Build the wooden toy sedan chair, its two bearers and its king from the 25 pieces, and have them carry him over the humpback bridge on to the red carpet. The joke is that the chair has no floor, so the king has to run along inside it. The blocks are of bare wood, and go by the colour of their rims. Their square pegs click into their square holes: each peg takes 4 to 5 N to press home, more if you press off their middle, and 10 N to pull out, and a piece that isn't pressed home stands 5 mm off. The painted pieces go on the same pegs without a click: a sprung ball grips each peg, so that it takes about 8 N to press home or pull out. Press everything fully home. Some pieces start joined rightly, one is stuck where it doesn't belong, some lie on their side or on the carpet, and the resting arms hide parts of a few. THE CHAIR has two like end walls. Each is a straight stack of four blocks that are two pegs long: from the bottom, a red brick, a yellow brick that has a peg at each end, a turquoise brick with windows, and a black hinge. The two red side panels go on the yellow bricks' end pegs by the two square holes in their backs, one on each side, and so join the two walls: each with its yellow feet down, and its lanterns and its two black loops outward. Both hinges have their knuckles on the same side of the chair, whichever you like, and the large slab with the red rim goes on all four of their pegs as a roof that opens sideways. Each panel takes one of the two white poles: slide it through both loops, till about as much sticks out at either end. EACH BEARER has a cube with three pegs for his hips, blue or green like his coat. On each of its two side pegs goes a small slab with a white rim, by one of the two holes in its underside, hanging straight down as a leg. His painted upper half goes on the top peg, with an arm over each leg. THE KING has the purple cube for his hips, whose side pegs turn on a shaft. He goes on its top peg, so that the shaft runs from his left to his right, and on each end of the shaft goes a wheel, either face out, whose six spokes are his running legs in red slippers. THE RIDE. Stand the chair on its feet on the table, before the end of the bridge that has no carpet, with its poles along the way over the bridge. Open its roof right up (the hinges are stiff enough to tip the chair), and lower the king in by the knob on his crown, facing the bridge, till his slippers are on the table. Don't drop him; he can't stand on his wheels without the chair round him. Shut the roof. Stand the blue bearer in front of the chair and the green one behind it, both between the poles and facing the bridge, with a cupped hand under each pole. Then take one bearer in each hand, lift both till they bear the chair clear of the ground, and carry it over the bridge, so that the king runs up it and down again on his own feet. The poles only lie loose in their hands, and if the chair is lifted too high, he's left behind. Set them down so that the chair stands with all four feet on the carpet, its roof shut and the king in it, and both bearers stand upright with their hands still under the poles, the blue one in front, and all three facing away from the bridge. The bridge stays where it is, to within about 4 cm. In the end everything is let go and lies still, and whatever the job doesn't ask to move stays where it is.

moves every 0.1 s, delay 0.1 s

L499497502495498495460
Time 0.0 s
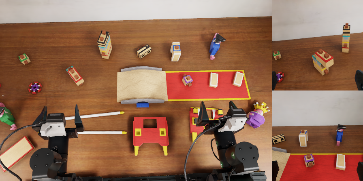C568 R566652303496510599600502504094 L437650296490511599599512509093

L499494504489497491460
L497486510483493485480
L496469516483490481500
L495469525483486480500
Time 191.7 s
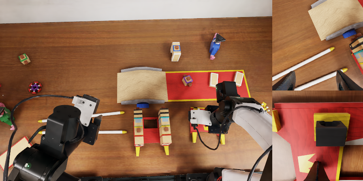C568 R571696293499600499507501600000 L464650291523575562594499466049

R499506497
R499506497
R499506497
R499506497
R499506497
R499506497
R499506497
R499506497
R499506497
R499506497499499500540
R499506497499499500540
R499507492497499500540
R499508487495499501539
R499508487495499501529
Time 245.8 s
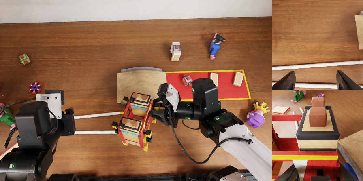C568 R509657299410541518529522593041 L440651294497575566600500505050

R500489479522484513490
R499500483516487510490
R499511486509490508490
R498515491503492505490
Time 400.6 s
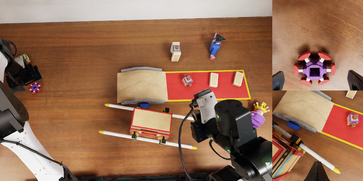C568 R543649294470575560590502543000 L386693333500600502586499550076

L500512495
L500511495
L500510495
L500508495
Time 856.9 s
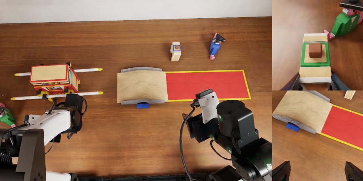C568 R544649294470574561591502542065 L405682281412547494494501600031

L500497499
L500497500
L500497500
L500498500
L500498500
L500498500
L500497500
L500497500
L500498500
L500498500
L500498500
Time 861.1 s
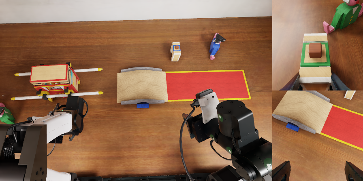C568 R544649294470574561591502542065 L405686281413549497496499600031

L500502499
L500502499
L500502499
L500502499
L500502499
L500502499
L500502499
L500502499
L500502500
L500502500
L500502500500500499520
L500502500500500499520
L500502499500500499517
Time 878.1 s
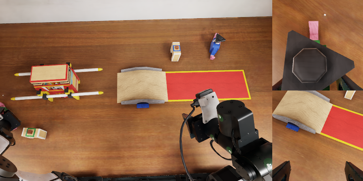C568 R544649294470574561591502542065 L367691298458571557579499561039

L500500500500500500470
L500500500500500500471
L500500500500500500471
hold
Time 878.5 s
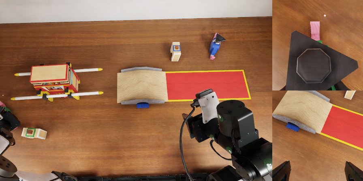C568 R544649294470574561591502542065 L367691298458570557579499561030

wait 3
L500485500
L499469500
L497442502
L492420505502499504490
L498415510503494501490
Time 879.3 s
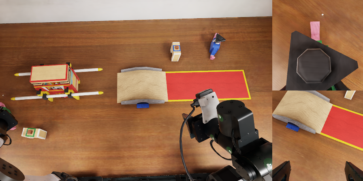C568 R544649294470574561591502542065 L368683297462575554579497561030

L508423511501489496490
L524451509497480489490
L531471506494471486490
L534485500492465488490
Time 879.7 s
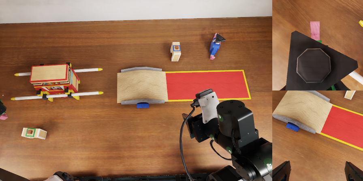C568 R544649294470574561591502542065 L375663302466580549574491567030

L531490495491461493490
L526488490491459500490
L523486487492458505490
L519483485494459511490
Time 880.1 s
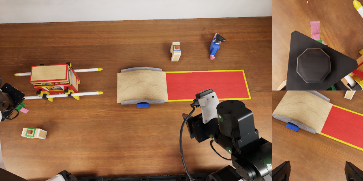C568 R544649294470574561591502542065 L391661303467591527551493586030

L516481484496460516490
L513478485499463521490
L511474486502465526490
L508473489506470529490
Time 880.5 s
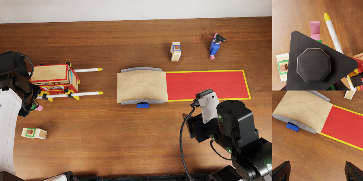C568 R544649294470574561591502542065 L403657300453588507523504597030

L505473493510474531490
L497495495509481525490
L490515497507486518490
L488526493502491512490
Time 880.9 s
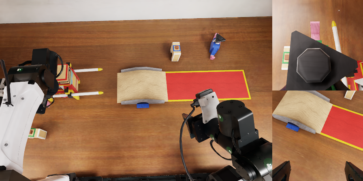C568 R544649294470574561591502542065 L409653300436576502502499600030

L491528488496495508490
L492519488495498507490
L493512489495499507490
L493508489495499507490
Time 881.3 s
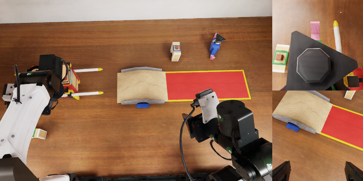C568 R544649294470574561591502542065 L408660300433574501496495600030

L493506490494499506490
L493505490494499506490
L493504490494500506490
L494503490495500506490
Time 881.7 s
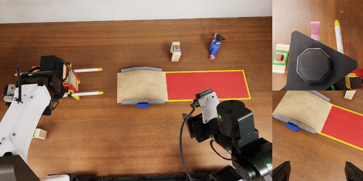C568 R544649294470574561591502542065 L408661300433574500496496600030

L493503490495500506490
L493503490495500506490
L493503490495500506490
L493503490495500506490
L493502490495500506490
L493502489495499506490
L493503489495499506490
L493503489495500506490
L491504485492500508490
L488504481490499510490
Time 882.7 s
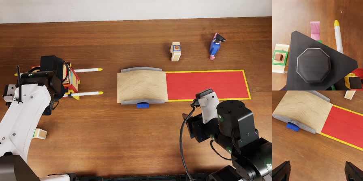C568 R544649294470574561591502542065 L408661300433574500496496600030

L489503483491499510490
L490503485492500509490
L494502491495500505490
L498501494497500502490
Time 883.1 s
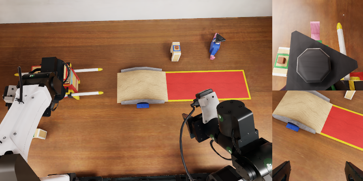C568 R544649294470574561591502542065 L407661299430572499496497600030

L497501495497500502490
L497501495497500502490
L496500495497500503490
L496500495497500504490
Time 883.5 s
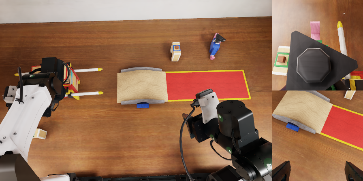C568 R544649294470574561591502542065 L407662299431573499496497600030

L496499495497500504490
L496499495497500504490
L496499495497500504490
L496499495497500504490
L496499495497500504490
L496499495497500504490
L496500496497500503490
L497501496498500502490
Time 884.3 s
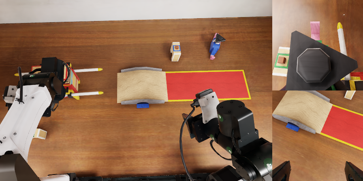C568 R544649294470574561591502542065 L407661299430572499496497600030

L498501496
L498501496498500502490
L498501496497500502490
L498501496498500502490
L498502496
L498502496
L498502495
L498502495497500501490
L498502495497500501490
L497502491497501502490
L495502487498502502490
L494502479497503502490
L493498476498504502490
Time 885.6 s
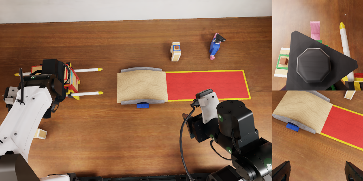C568 R544649294470574561591502542065 L407662297430571498497499600030

L491496474499504502490
L489497472498504502490
L489499471497505502490
L489500472497505502490
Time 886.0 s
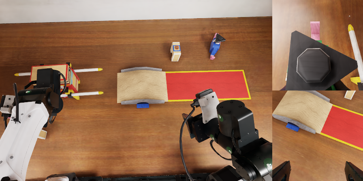C568 R544649294470574561591502542065 L405661290429570502500498600030

L490501473496505502490
L491502475496505502490
L493506479496505501490
L494509482496504501490
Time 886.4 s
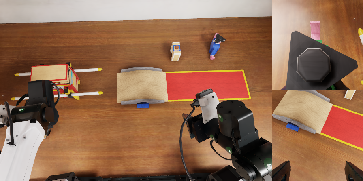C568 R544649294470574561591502542065 L403661283428569505505498600030

L496513487496503500490
L498515490496502499490
L499512493497501499490
L499511494
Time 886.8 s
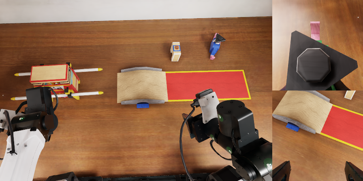C568 R544649294470574561591502542065 L402664281427568506507500600030

L499512494
L499512493
L499512493
L498512494
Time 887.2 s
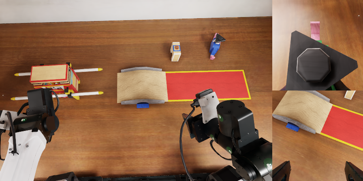C568 R544649294470574561591502542065 L402665281427568506508499600030

L499512494
L499512493497500499490
L499511493
L499511494
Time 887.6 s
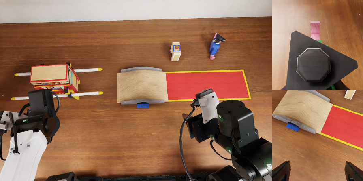C568 R544649294470574561591502542065 L402667281427568507508499600030

L499509494
L499509494497500499490
L499508494
L499507494
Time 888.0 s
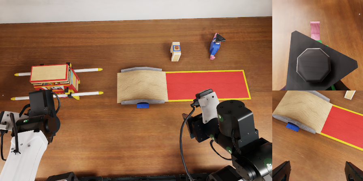C568 R544649294470574561591502542065 L402668281427568507508498600030

L499507493
L499507494
L499507494
L499507494
L499507494
L499507494
L499506495
L499504497
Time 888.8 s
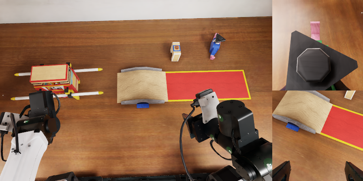C568 R544649294470574561591502542065 L402669280427569506508500600030

L500502498
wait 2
L501503500
L501504501501500499490
L501505501
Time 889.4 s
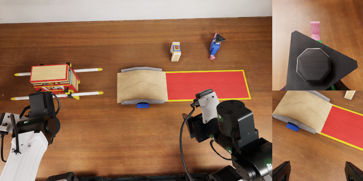C568 R544649294470574561591502542065 L402670280428569505508501600030

L501505500
L501503500
L500502500
hold
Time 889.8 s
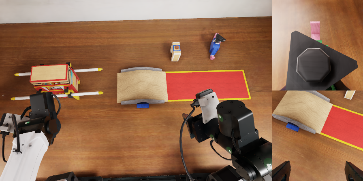C568 R544649294470574561591502542065 L402671280428569506508500600030

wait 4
L501502500
hold
L500502500
hold
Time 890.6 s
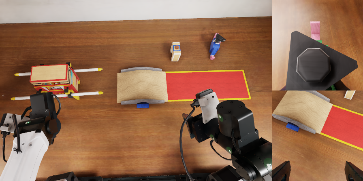C568 R544649294470574561591502542065 L402671280428569506508500600030

hold
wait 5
L501500500500500499490
hold
hold
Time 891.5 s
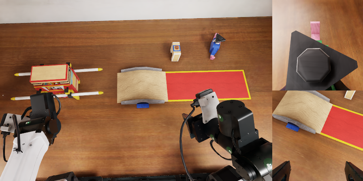C568 R544649294470574561591502542065 L402672280428570506508500600030

hold
hold
hold
hold
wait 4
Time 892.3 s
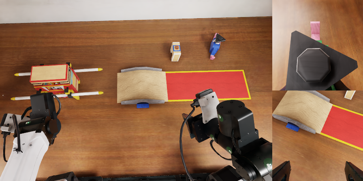C568 R544649294470574561591502542065 L402672280429570506508500600030

hold
L499499501
L499499502
L499499502
L499499502
L499499502
L500499502
L500499503
L500499503
L500499503
L500499503
L500499503
L500499503
L500499503
L500499503
L500499502
L500499502
L500499502
L500499502
L500499502
L500499502
L500499503501500501490
L500499503
L500498502
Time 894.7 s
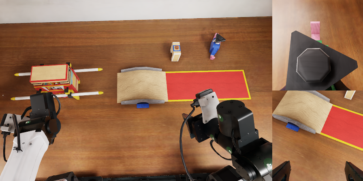C568 R544649294470574561591502542065 L402672280429570505508501600030

L500498501
L499498501
L499498501
L499498500
L500498501
L500498501
L500498501
L499498500
L499498500
L500498500
L500498501
L499498500
L499498500
L500498500
L500498501
L500498501
L499499500
hold
L500500500
hold
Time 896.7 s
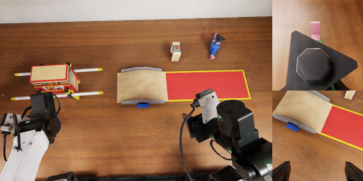C568 R544649294470574561591502542065 L402672280429570505508500600030

L500501500
hold
hold
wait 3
L500502499
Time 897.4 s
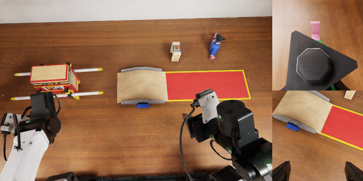C568 R544649294470574561591502542065 L401672280429570505507500600030

L500502498
L500502498
L501502497
L501502497
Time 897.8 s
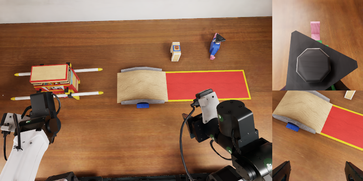C568 R544649294470574561591502542065 L401672281428569506507499600030

L501502497
L501502497
L501502497
L500502497
L500502497
L500494497
L500487496
L502475501
L503465511501500500490
L506463525505500501490
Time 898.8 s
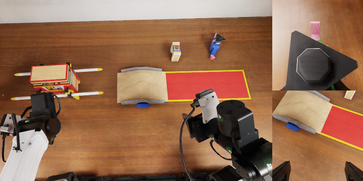C568 R544649294470574561591502542065 L402670278429570502508505600030

L508468532506499501490
L506481523504499501490
L505486520504498501490
L505487519503498501490
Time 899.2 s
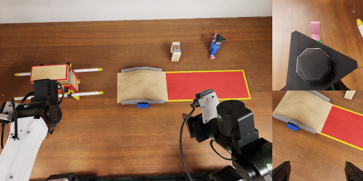C568 R544649294470574561591502542065 L405663286429570504509503600030

L505487519503498502490
L504488517504498502490
L503490515504498501490
L502490515503499501490
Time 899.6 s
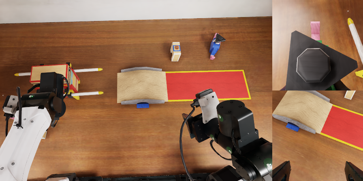C568 R544649294470574561591502542065 L407662290429570504508503600030

L501491512
L501493510
L501495510
L501495509
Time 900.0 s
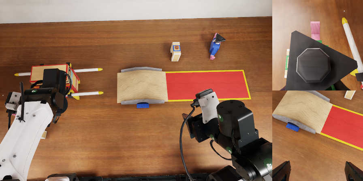C568 R544649294470574561591502542065 L408662293429570504508502600030

L500496508
L500495508503499501490
L499495506
L499494506
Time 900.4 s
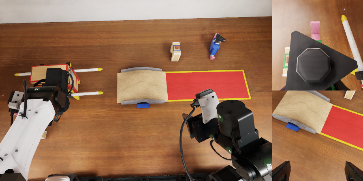C568 R544649294470574561591502542065 L409663294429570504508503600030

L498493506
L498493506
L498493506
L498493506
L498493506
L499494505
L499496503
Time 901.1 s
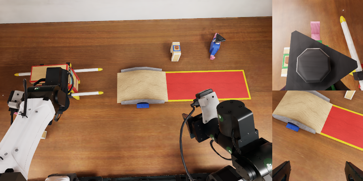C568 R544649294470574561591502542065 L409663295429570504507501600030

L499498501
L500498501
L500498501
L500498501
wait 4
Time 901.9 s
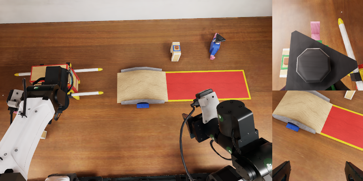C568 R544649294470574561591502542065 L409662295428569505507500600030

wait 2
L497500495
L495500491
L492500484
L490501478
L488504471498499500490
L488506469496499500490
